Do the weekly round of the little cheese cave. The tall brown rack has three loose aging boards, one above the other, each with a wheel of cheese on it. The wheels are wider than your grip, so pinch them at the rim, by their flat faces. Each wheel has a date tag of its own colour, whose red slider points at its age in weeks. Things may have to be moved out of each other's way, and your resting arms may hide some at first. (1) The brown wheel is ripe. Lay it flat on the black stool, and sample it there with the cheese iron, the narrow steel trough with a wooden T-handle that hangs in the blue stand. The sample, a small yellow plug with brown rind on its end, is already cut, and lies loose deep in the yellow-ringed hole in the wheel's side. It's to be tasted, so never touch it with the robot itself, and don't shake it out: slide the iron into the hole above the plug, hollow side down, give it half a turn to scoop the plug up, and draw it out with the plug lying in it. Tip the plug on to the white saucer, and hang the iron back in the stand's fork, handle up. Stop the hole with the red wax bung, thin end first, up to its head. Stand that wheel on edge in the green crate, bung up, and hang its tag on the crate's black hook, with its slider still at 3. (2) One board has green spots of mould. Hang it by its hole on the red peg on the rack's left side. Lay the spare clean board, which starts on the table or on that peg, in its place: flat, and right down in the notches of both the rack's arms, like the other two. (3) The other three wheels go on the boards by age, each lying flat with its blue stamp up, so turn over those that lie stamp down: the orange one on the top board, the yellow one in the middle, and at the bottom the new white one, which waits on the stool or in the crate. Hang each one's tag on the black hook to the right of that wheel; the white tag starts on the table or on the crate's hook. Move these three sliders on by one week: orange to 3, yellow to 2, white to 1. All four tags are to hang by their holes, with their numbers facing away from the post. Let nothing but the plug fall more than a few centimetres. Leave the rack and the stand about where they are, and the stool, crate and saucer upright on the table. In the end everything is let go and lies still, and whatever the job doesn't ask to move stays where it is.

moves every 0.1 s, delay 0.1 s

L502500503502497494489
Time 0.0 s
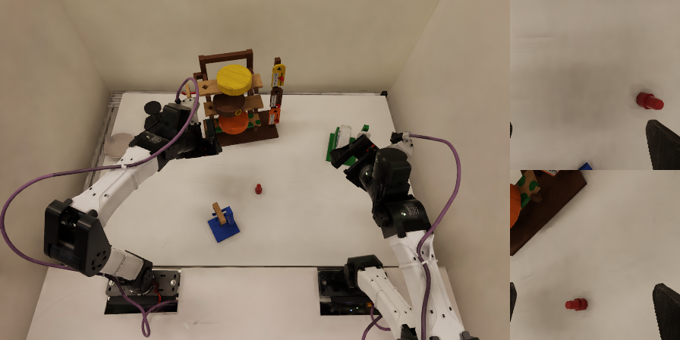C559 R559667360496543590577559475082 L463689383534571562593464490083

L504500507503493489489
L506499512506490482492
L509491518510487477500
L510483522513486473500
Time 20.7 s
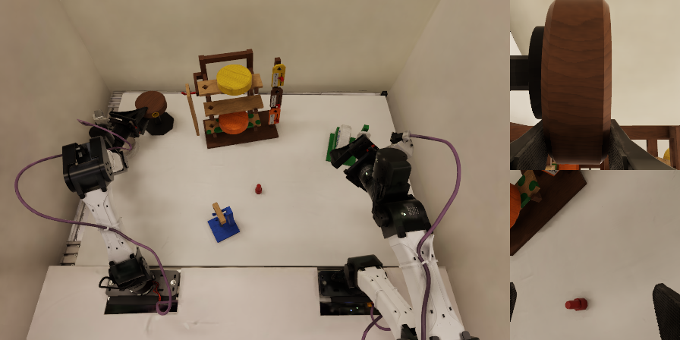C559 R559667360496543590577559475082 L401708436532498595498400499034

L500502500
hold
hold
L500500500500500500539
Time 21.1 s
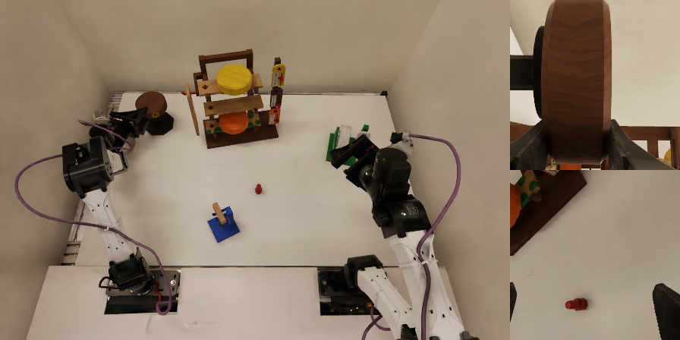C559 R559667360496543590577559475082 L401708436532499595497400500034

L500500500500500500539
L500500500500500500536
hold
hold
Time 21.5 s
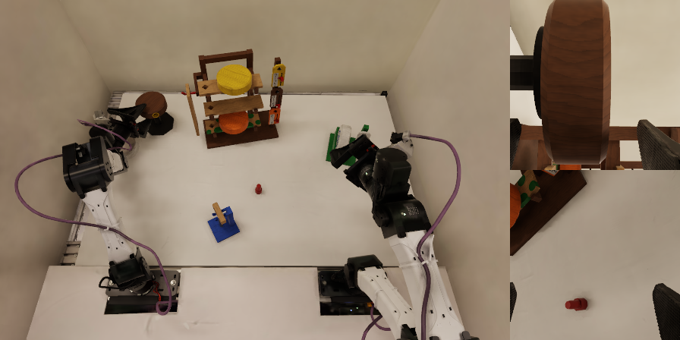C559 R559667360496543590577559475082 L401708436532499595498400500072

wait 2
L499500497
L498501494499500499500
L498501493
L499501493
L500502494
L501502494
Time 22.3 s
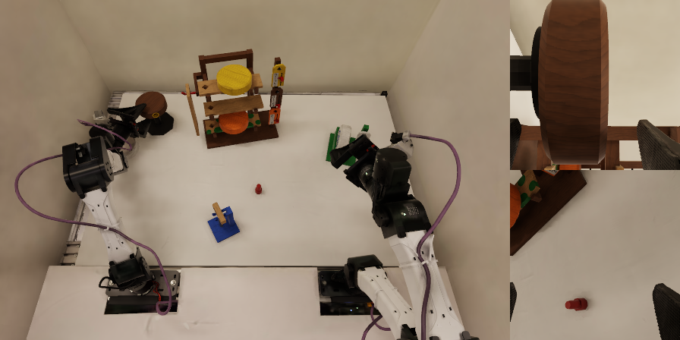C559 R559667360496543590577559475082 L401708436532498595498400499072

L500502494
L500502494
L500500496
L499496498
L498494499
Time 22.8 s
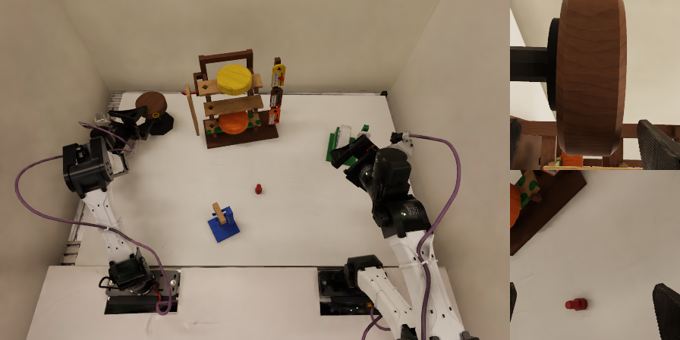C559 R559667360496543590577559475082 L402710435532500595496400501072

L498494499
L499495499
L499497499
hold
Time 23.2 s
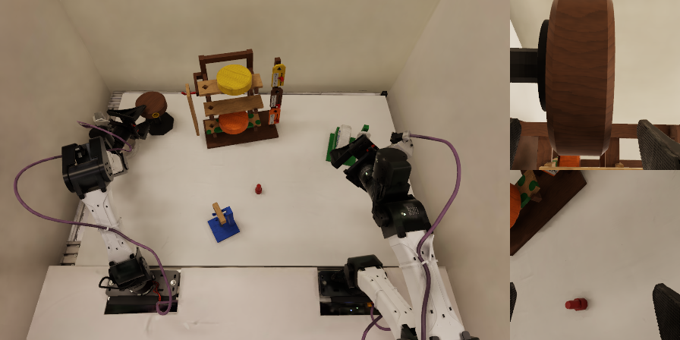C559 R559667360496543590577559475082 L401709435532499595497400500072

hold
hold
L498502493498499500500
L496502486497498499500
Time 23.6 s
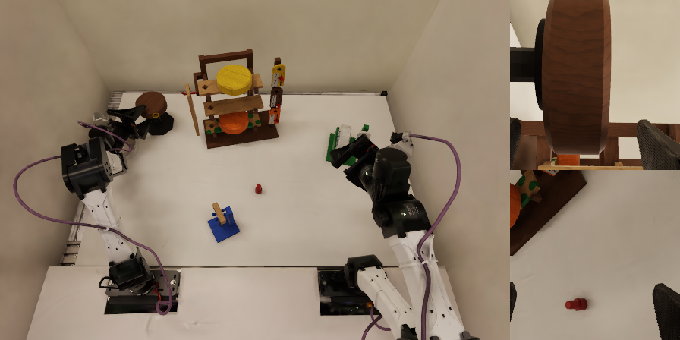C559 R559667360496543590577559475082 L401708435532499595497400500072

L495501477495497499500
L493499473495496499500
L504497469493499502468
L514498466491502505468
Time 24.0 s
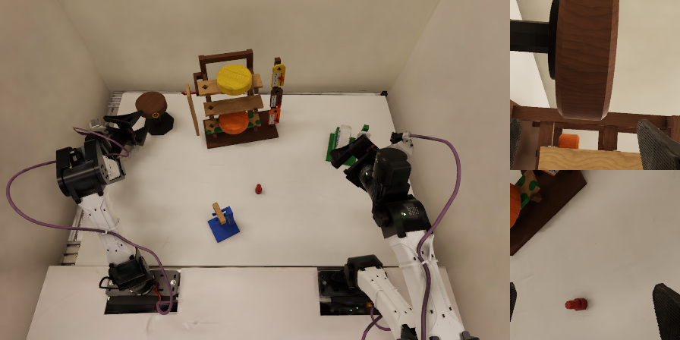C559 R559667360496543590577559475082 L399708427529503596495400505067

L516501475492503506478
L522504476490506508500
L527509475488507509500
L534516467484509509500
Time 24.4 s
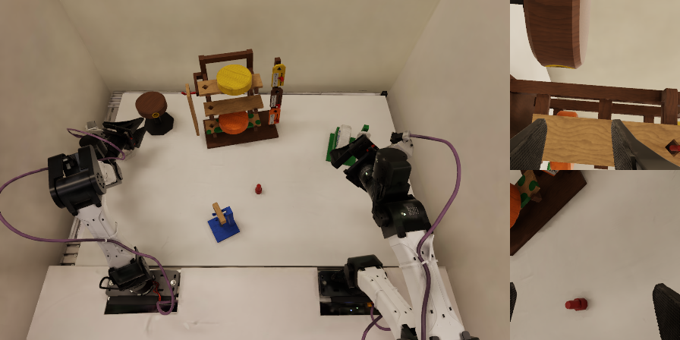C559 R559667360496543590577559475082 L402703418530509595501400509040

L529514475487508507500
L531514475487509508500
L532517472485509508500
L535521466483509508500
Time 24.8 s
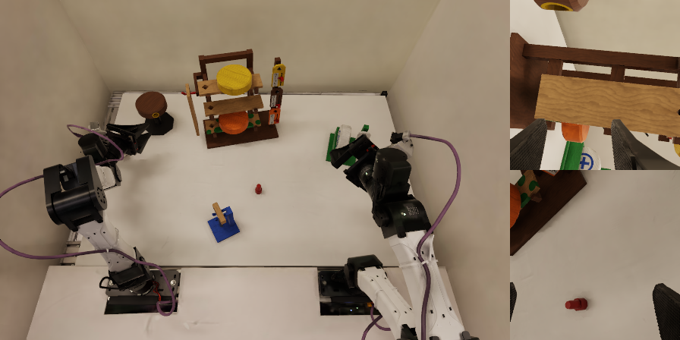C559 R559667360496543590577559475082 L410701409535520592510402517040

L538516463483510509500
L537515463483509510500
L533520465482508509500
L532523463480508510500
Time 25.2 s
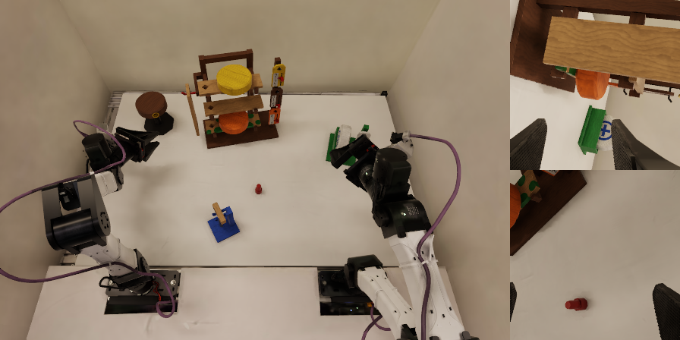C559 R559667360496543590577559475082 L419698399540528587520404522040

L531525462479507510500
L530526461479507510500
L532525459479507510500
L531525458479507511500
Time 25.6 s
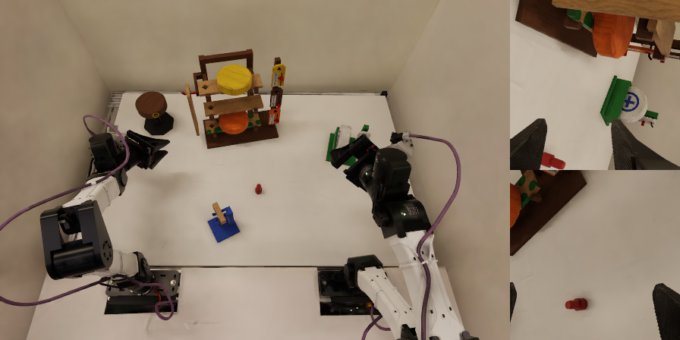C559 R559667360496543590577559475082 L428697390544540581531409528040

L531525457478507511500
L531523455478508512500
L529521456478507513500
L528517457479507513500
